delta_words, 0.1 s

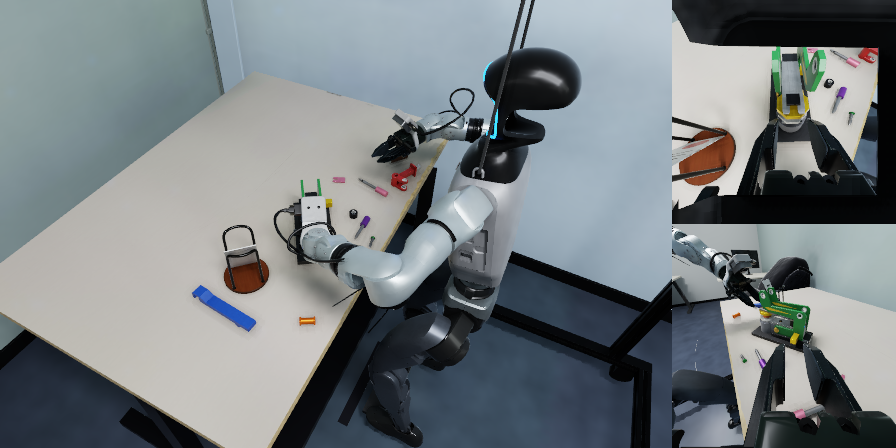R 109 699 891, -83 17 -53, -53 0 85, 20. L -43 737 675, -8 59 80, 100 1 9, 34. Camera 843, 0 73 69, 100 -1 0

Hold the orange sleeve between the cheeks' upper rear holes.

R right 0 L left 1 down 2 near 20 tipnear 4 cw 9 tipleft 5 close 1
